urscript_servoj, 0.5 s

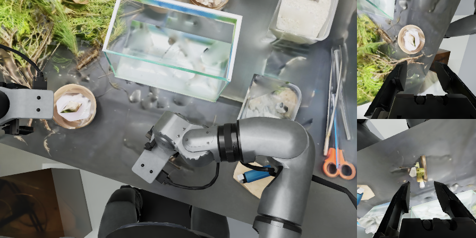R joints -90 -33 88 -20 6 37 65, 208 -2 67, -6 6 -100, 57 82 2, 48. L joints -69 95 -56 -3 -19 16 -82, 257 251 158, 4 -23 -97, -100 -3 -4, 55. Camera 146 5 850, 15 -4 -99, 1 -100 5
servoj([-1.5690, -0.5749, 1.5343, -0.3453, 0.1055, 0.6431, 1.1331]) # right
rq_move(103) # right
servoj([-1.2113, 1.6631, -0.9691, -0.0575, -0.3388, 0.2842, -1.4353]) # left
rq_move(81) # left

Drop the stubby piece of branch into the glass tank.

servoj([-1.4983, -0.5272, 1.5987, -0.2507, 0.0498, 0.5825, 1.0693]) # right
rq_move(152) # right
rq_move(79) # left
